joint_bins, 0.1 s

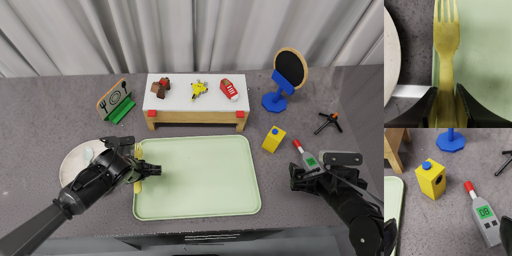R joints -12 38 -41 15 46 -16, 227 -302 168, 79 -1 -61, -2 -100 -1, 96. L joints -35 78 -58 13 58 -45, 260 156 69, 34 1 -94, 6 -100 2, 16. Camera 4 -2 722, 53 0 -85, -2 -100 -1

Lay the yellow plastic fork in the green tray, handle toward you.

128 128 128 128 128 128 247 123 131 129 130 125 123 0
